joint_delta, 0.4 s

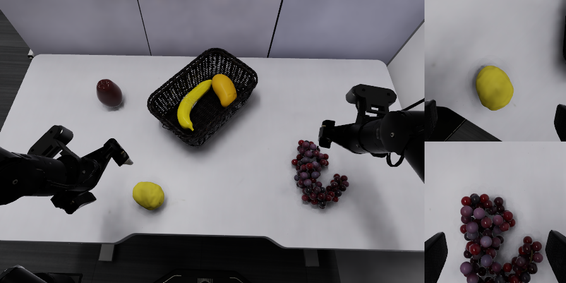R joints 4 81 -52 0 44 8, 321 -294 161, 43 0 -90, -13 -99 -7, 82. L joints -25 61 -44 -2 59 -64, 212 199 162, 27 -19 -94, 65 -69 32, 100. Camera 24 -22 693, 47 2 -88, 4 -100 0

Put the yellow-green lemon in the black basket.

R500500500499500500499 L439653459493488335500
